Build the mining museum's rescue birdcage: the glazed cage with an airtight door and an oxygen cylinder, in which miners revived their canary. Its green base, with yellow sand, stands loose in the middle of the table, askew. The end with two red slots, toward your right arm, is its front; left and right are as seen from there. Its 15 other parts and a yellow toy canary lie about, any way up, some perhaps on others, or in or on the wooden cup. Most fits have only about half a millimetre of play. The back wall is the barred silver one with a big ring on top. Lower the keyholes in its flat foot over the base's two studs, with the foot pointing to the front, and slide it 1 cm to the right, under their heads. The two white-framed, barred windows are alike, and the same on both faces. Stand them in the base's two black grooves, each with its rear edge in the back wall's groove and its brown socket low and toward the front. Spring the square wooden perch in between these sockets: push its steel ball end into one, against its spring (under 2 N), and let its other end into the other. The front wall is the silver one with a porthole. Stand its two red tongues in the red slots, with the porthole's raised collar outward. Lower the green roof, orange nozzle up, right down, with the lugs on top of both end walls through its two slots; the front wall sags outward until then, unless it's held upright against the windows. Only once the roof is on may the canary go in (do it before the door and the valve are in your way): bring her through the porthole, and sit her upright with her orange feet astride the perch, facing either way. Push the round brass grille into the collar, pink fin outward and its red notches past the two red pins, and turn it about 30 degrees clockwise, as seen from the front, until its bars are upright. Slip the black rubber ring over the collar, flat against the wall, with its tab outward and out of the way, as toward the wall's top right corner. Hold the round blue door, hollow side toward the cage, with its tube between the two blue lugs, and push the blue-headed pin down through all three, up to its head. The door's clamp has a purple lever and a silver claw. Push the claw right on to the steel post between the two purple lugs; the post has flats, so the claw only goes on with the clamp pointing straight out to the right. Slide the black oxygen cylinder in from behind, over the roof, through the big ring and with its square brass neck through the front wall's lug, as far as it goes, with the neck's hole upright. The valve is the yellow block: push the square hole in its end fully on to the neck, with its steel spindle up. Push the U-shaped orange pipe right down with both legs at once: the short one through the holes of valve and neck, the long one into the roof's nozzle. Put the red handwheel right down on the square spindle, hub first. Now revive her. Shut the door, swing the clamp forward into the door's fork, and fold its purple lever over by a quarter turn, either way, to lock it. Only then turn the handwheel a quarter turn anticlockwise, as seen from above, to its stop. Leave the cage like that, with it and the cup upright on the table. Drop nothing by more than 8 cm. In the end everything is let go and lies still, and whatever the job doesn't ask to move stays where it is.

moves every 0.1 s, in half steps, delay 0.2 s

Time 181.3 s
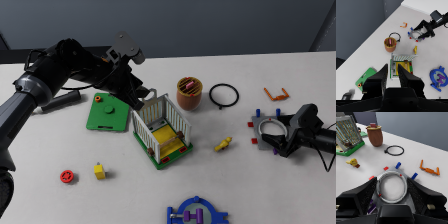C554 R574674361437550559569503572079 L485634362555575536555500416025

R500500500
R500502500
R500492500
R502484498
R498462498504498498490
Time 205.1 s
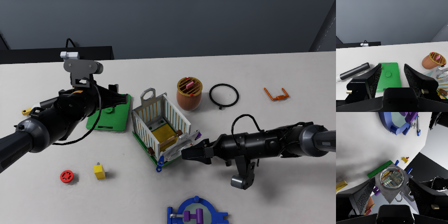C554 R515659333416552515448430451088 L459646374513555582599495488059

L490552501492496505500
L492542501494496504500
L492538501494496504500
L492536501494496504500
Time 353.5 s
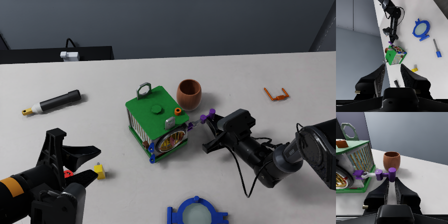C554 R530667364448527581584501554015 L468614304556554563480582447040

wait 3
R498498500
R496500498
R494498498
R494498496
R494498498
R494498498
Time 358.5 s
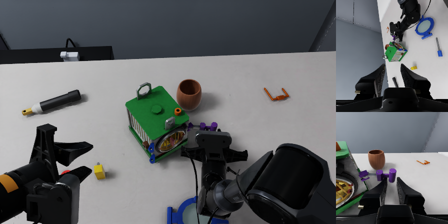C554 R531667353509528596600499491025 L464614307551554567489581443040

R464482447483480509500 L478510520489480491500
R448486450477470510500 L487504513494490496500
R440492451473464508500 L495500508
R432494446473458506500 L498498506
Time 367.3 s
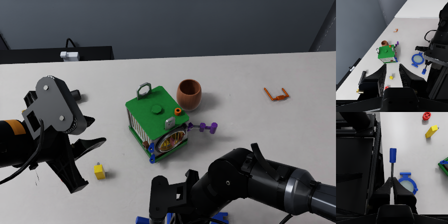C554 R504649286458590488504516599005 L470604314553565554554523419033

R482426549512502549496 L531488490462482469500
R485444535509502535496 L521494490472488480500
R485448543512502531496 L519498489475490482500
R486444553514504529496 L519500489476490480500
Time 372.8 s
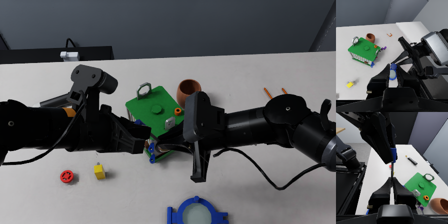C554 R497620317414549511510495599005 L490609317569561539570458442014

L500498498500500500487
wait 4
R498500500500500500518
R498500500500500500518
R500500500500500500512
hold
hold
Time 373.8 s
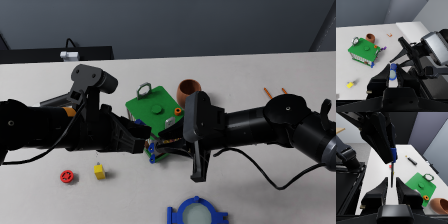C554 R497620318414549511510495599021 L490608317569561539570458442014

hold
R512494497
R526486496
R551472492
R569466489
R563474487
R550478476484508497500
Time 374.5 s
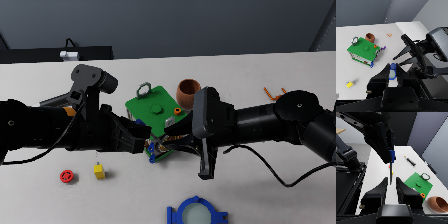C554 R500617318413548512510494599022 L490608317569561539570458442014

R539476469474514496500
R529484464462520495500
R523490464458524493500
R518498469456526493500
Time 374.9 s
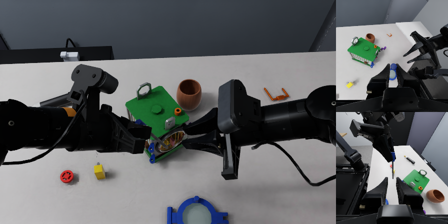C554 R509610314413549512514502599022 L490608317569561539570458442014

R514504471456526493500
R512512475458526493500
R512516477458526493500
R514522481459528491500
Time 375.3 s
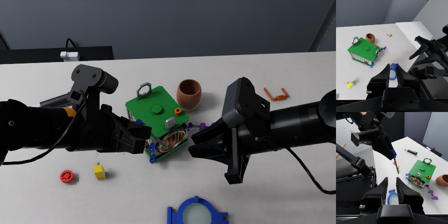C554 R511609309416554512529524593022 L490609317569561539570458442014

R513526483457528491500
R513532485457528489500
R513536485459528489500
R513538485459528487500
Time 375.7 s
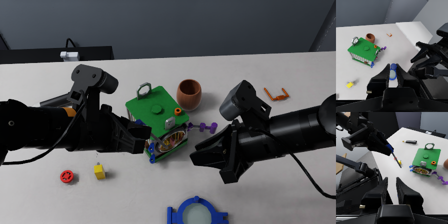C554 R513611306420559511543543579022 L490609317569561539570458442014

R515540487459528487500
R515542491459528487500
R513546493459528487500
R512550495459528485500
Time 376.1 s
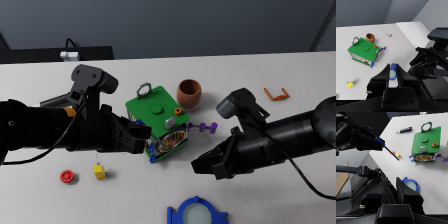C554 R514615303425565508556557561022 L490609317569561539570458442014

R512554497457530483500
R512556497457530481500
R512556499459530481500
R512556499459530481500
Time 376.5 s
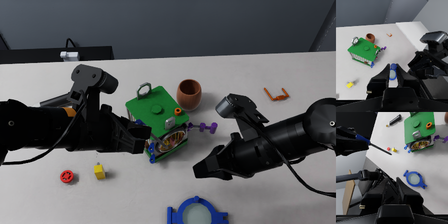C554 R515621302430571505567564538022 L490608317569561539570458442014

R512556501461530481500
R512558503462532479500
R512558503462532477500
R512560505464532477500
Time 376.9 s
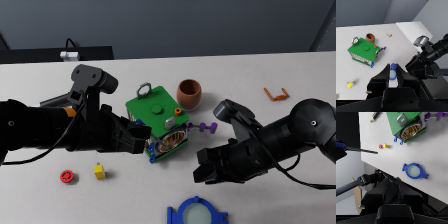C554 R516627302436577501577563512022 L490608317569561539570458442014

R511556507466532477500
R509556509468532477500
R509554511468532475500
R509556513470532476500
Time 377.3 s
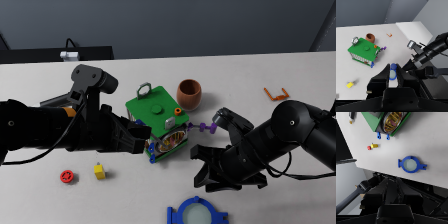C554 R517635302445583494583554486022 L490608317569561539570458442014

R509558513470532474500
R507560513470532474500
R507560515472534472500
R507562515472534470500
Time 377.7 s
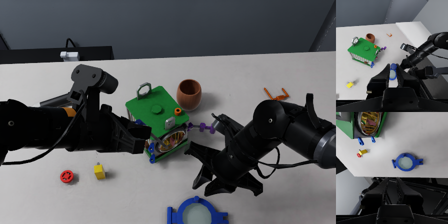C554 R517642303452587489584542466022 L490608317569561539570458442014

R509562515474534470500
R509546511484524479500
R509540509485520481500
R507538511487516481500
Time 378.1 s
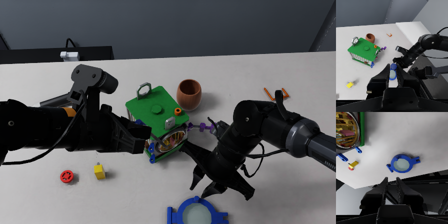C554 R516650305462591483580523445022 L490608317569561539570458442014

R505538510489516481500
R507536509489514483500
R508526505493510487500
R508524505495508490500
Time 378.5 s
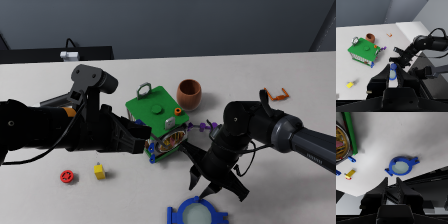C554 R516656307468593480576513436022 L490608317569561539570458442014

R508524505495508488500
R507526507493508487500
R507528507493510487500
R510526505495508488500
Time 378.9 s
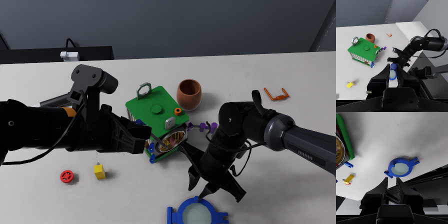C554 R516659308471593478572506431022 L490608317569561539570458442014

R510520501497504490500
R508514501499502492500
R508510501
R508510501
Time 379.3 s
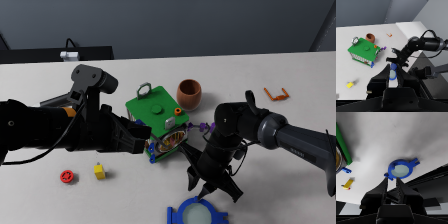C554 R516661308473594477570502428022 L490608317569561539570458442014

R508510501
R506508500
R504506500
hold
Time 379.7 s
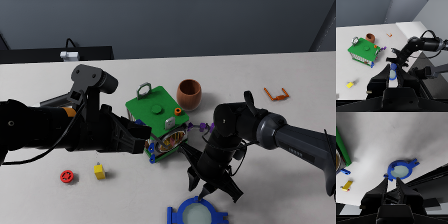C554 R517661308475594477570501428022 L490608317569561539570458442014

hold
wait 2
R498512500500500500507
R498524498500500500507
R496534498
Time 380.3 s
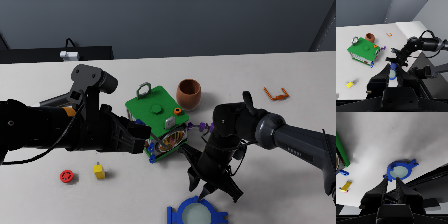C554 R517662308476594477570500428024 L490608317569561539570458442014

R496538496
R496534494
R494524494
R494520496
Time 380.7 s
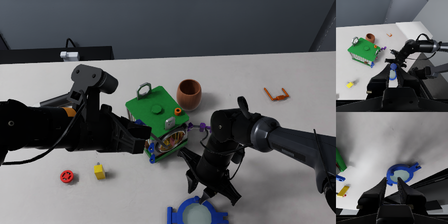C554 R517667308477595477569499428028 L490608317569561539570458442014

R494518496
R494518496
R494518494
R494516494
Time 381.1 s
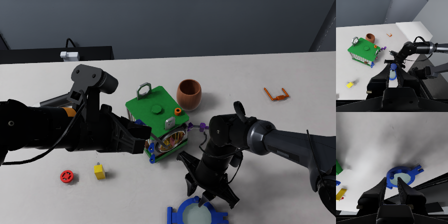C554 R517671308477595477569499428028 L490608317569561539570458442014

R494514494
R494510496
R496506496
R498504498
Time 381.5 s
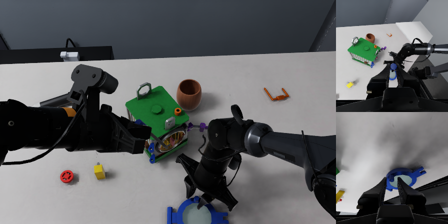C554 R517673307477595477569499428028 L490608317569561539570458442014

R498502496
R498502496
R498502496
hold
hold
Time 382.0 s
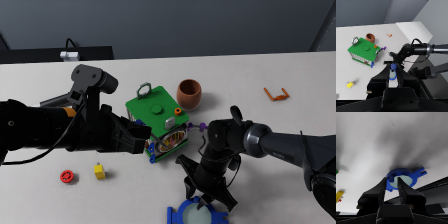C554 R516673307477595477570499428028 L490608317569561539570458442014

hold
hold
R500498502500500500472 L494524502499502510490
R500498502500500500472 L488548501499502518490
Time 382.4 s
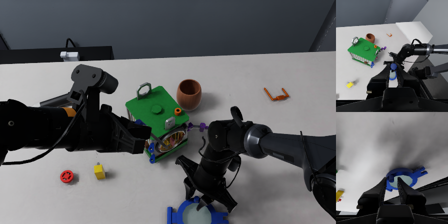C554 R516674307476594477570500428028 L490608317569561539570458442014

R500492502500502500486 L482574501496504528490
R500484500500500500489 L480590500495502534490
R500480500500500500489 L482584505495502532490
R500466502506500500489 L479586506497500532490
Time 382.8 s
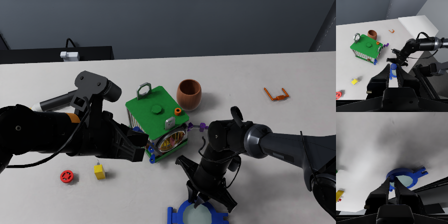C554 R516674307476594477570500428012 L488615316563568537573465441014

R500454506510498503490 L479586510497500532490
R497452508512498503490 L481580511500500530490
R497460512524494506490 L481576511500500528490
R497464516536490507490 L483572509500500528490
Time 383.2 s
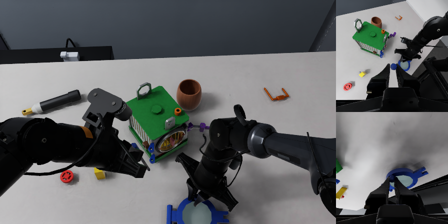C554 R516670307475595479570503428012 L484628315550580534577477440014

R496464524545488510490 L489550509501500518490
R496464530549488510490 L495528508499500510490
R493460532551486510490 L499512508
R493458532551486512490 L501508508
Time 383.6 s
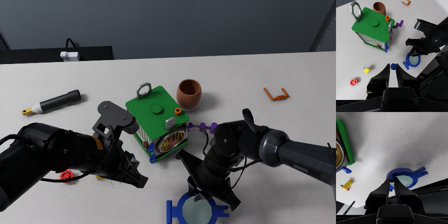C554 R516665309472596494572517433012 L481638315539586532579487440014

R493456532551486512490 L501506508
R493454534553486512490 L501506508
R491452533553486512490 L501504508
R491452533553486512490 L502502506
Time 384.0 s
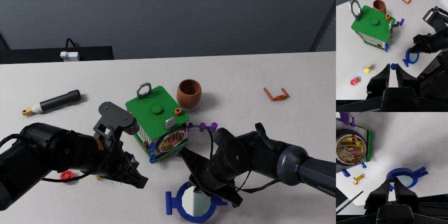C554 R515661313466593516574537444012 L481639315539587532579487440014

R489452533553486512490 L502500504
R489452533553486512490
R489452531555484512490
R488452529555484512490
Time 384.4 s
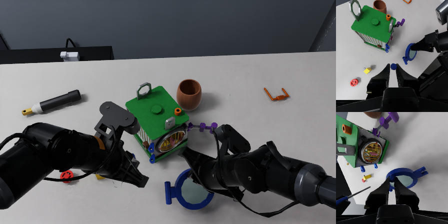C554 R515656317459584537575554461012 L481639316538586532579488440014

R488454527555484512490
R486456527555484514490
R486460525555484514490
R484462521555484516490
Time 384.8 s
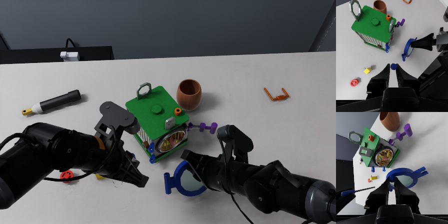C554 R514653320453571552574564479012 L481639316538586532579488440014

R485472517555486516490
R487482515555484514490
R487492513553484512490
R487496509553484512490
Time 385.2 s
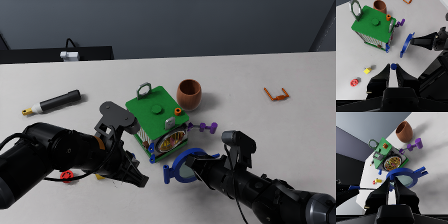C554 R514650324444552565570572502012 L481639316538586532579488440014

R483496517541488511490
R480492522531492509490
R478492524521494508490
R480490522516494505490
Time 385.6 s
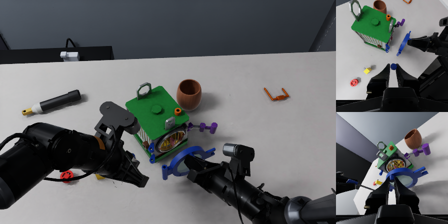C554 R512653326437531571565571526012 L481639316538586532579488440014

R480486521512496505490
R480484519510496505490
R480486519508496505490
R480486521508496505490
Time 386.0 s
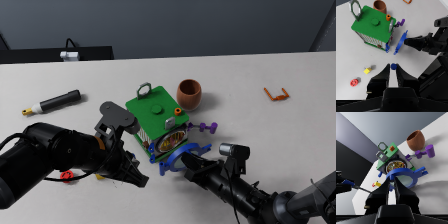C554 R511655328436527572564570530012 L481639316538586532579488440014

R480486521508496505490
R483486515506498504490
R487486509506498504490
R490486505506498504490
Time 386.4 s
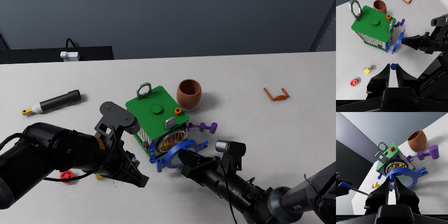C554 R509655331436527572564570531012 L481639316538586532579488440014

R492486505506498504490
R492484505506498504490
R492482505506498504490
R492486505506498504490
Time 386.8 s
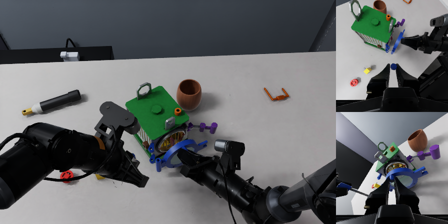C554 R509655331436526572564570531012 L481639316538586532579488440014

R494490504
R496492502
hold
hold
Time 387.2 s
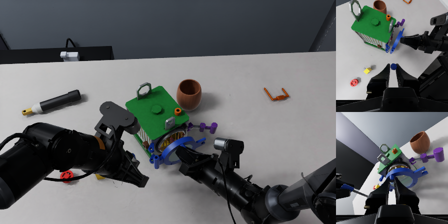C554 R508654332435523572562571533012 L481639316538586532579488440014

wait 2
R500500502
R498500504500498498490
R495498508
R493500507
R495502508
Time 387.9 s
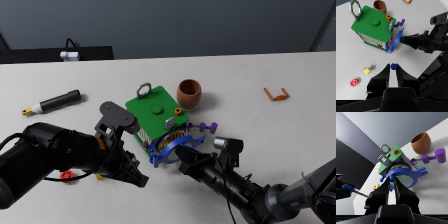C554 R507653333434522572562571534012 L481639316538586532579488440014

R496502506
R496504506
R496506506
R498506506
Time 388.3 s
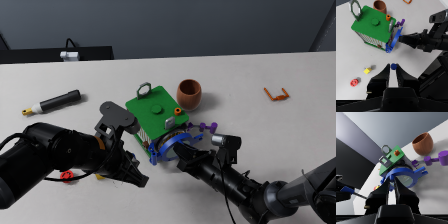C554 R506652334434522572561571535012 L481639316538586532579488440014

R497506508
R498504506
R500504506
R502502506
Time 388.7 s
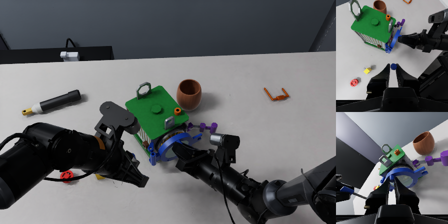C554 R506653334433523571562570535012 L481639316538586532579488440014

R502502504
R502502504
hold
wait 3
R500502502
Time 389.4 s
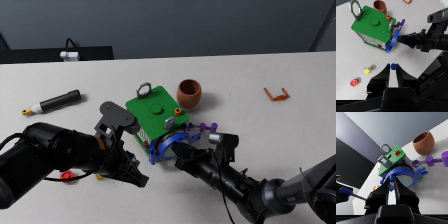C554 R505653335434523571562570535012 L481639316538586532579488440014

R498502504
R498500506500502500490
R498500506
R495500508
R495502508
R496502506
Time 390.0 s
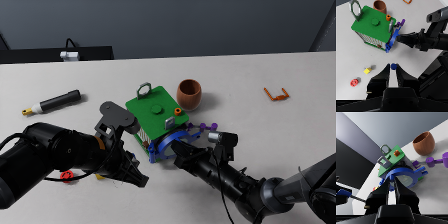C554 R505653336434523571562570534012 L481639316538586532579488440014

R498502504
hold
hold
hold
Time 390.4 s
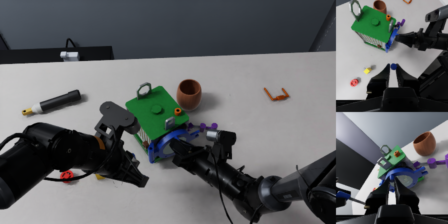C554 R504653337434523572562570535012 L481639316538586532579488440014

hold
L503490510504506502490
L509482519506514504490
L513470533507526507490
L515464537507534511490
L517462539507538513490
